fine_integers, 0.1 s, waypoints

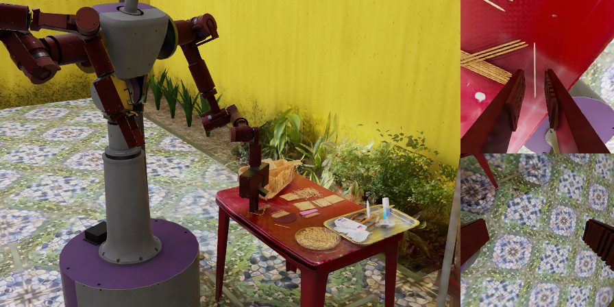R 509 -404 477, 48 1 -88, 56 -77 29, 92. L 447 231 24, -1 0 -100, 12 -99 0, 18. Base. Camera 1404 -1231 881, -55 76 -34, 81 59 0
50917,-40381,47668,27349,9797,7000,9200,44697,23085,2369,-31350,-1935,99,1820,0,0,0

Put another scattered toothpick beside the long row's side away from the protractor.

50897,-40352,47654,27363,9798,6994,9200,44723,23105,2233,-31350,-1935,99,1800,-31,22,6
